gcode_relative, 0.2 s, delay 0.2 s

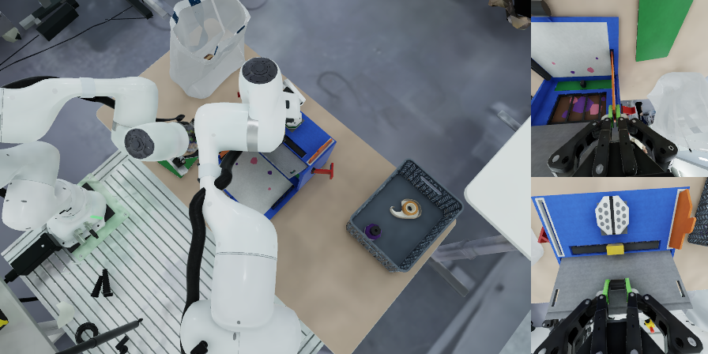R 543 12 256, 6 -1 -100, -2 -100 0, 27. L 482 139 183, 59 -2 -81, 2 100 0, 5. Camera 255 -259 1183, 21 20 -96, 68 -73 0

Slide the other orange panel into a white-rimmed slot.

T1 G91 G1 X0.0 Y0.0 Z0.0 A0.0 B0.0 C0.0 S0.1
T2 G91 G1 X-2.7 Y10.5 Z14.0 A0.0 B0.0 C0.0 S0.3
